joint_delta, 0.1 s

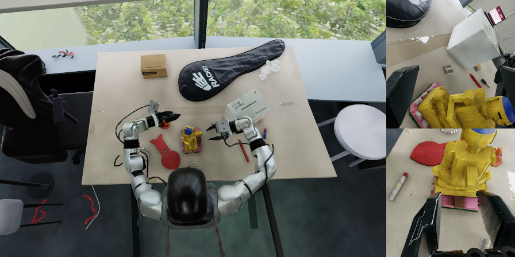R joints -65 -69 57 18 53 -10 76, 287 -103 139, -9 85 -52, 98 17 10, 36. L joints -67 38 -6 36 -60 72 -36, 389 52 154, 38 -89 -27, -50 -44 75, 80. Camera 3 -15 1039, 33 -2 -94, -6 -100 0

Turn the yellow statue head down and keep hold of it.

R482539505564511525525499 L500500500500500500500501
